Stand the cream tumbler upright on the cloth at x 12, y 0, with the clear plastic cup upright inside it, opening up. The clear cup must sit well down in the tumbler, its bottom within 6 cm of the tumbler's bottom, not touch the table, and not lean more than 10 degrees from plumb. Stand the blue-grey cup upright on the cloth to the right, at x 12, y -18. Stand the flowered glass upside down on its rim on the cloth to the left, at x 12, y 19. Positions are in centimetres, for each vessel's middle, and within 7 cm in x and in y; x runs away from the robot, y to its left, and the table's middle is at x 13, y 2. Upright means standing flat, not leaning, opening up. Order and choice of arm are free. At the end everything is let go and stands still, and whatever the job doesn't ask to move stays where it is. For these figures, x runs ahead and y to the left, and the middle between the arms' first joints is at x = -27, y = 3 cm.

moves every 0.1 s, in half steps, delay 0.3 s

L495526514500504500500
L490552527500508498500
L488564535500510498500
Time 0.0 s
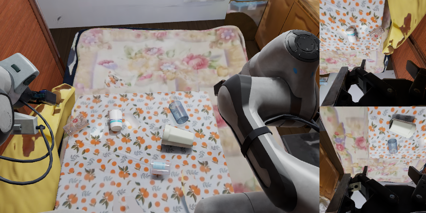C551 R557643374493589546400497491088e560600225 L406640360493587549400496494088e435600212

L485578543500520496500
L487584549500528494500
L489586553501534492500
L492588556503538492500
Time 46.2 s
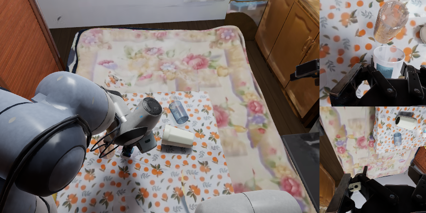C551 R604628374471585544405471492088e572591238 L461725367464593506515499599055e444578294

L498500496
L496504502
L496504506
L497504508
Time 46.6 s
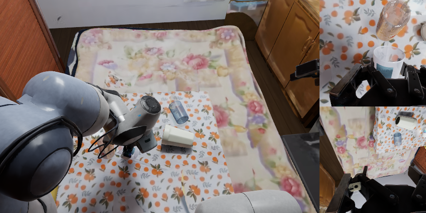C551 R604628374471585544405471492088e572591238 L462723365467594506515499599055e441576292

L499504508
L501504508
L502504506
L502504506
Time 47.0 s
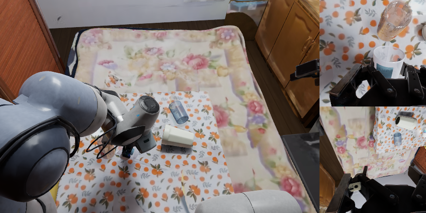C551 R604628374471585544405471492088e572591238 L462723364467594505515500599055e440576291

L500504504
L500504504
L500504504
L513504519498500498490
L526504536499500492490
L537506554497502482490
L542508569496502476490
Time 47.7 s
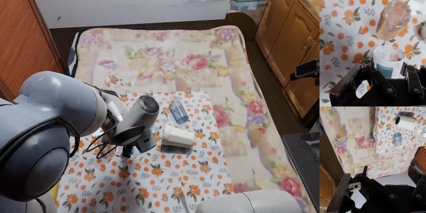C551 R604628374471585544405471492088e572591238 L462723365468595505515499599055e440576292

L541512573494504472490
L541514575494504470490
L543518573496504470490
L546520571496504468490
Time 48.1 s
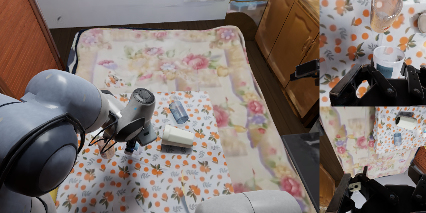C551 R604628374471585544405471492088e572591238 L468723370480598503516500599055e442577294

L550522569494504468490
L552524567494504468490
L550526563496502476490
L549526555495502482490
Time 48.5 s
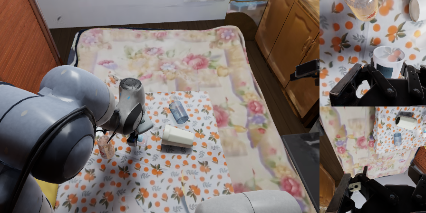C551 R604628374471585544405471492088e572591238 L473725380499600500517500599055e447580299

L547524545495502488490
L544520535495502490490
L537516522494502494490
L531514514494502496490
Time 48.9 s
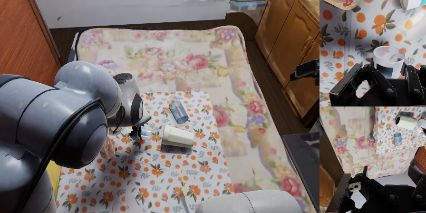C551 R604628374471585544405471492088e572591238 L479728388512599500518498598055e450584306

L529512510494502496490
L530512508494502496490
L530512506
L530512506
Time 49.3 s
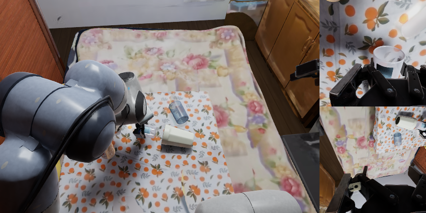C551 R604628374471585544405471492088e572591238 L482731392515599499518498598055e453586310

L530512506
L524508504
L520506501
L516504501
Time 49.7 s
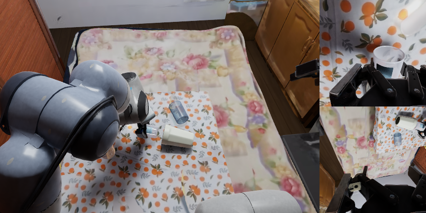C551 R604628374471585544405471492088e572591238 L484732393516599499518498598055e454588311

L516502499
L516500499
L516500499
L514500501
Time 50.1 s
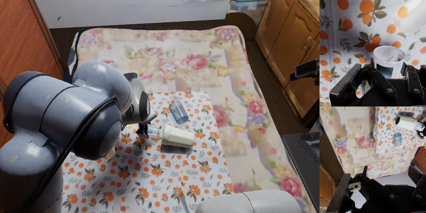C551 R604628374471585544405471492088e572591238 L485733394516599499518498598055e455589312

L508502501
hold
hold
hold
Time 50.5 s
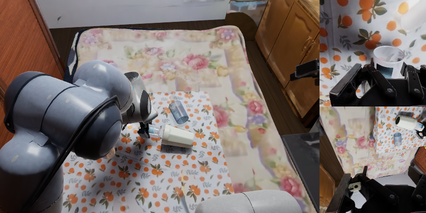C551 R604628374471585544405471492088e572591238 L487733394517599497519500598055e455589312

hold
hold
hold
L508496493
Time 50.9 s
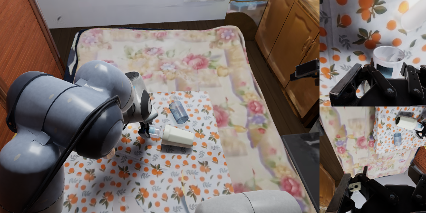C551 R604628374471585544405471492088e572591238 L487734394517599497519500598055e455589313

L517496485
L533498482
L547500481
L551500483
L551500487
L541502493504494502490
L530504496504494504490
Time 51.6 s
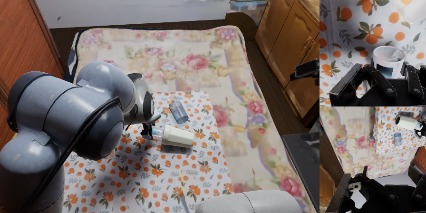C551 R604628374471585544405471492088e572591238 L491734391517598496521501598055e456589313

L518506501504494504490
L510506505504494504490
L504506506504494504490
L502504506504494504490
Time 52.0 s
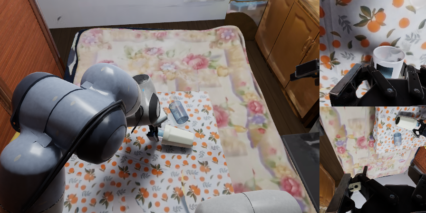C551 R604628374471585544405471492088e572591238 L497734389518598495521501598055e457590312

L502502506504494504518
L500502504504496502518
L488502505502498502518
L472504506502500502513
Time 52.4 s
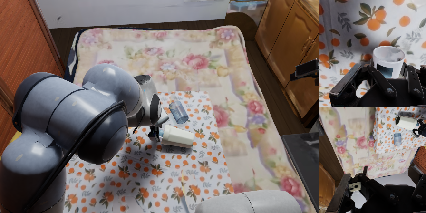C551 R604628374471585544405471492088e572591238 L498734390518598496520501598055e458590312

L453506507500500502508
L445506509500502502508
L442504504500504502507
L448504501
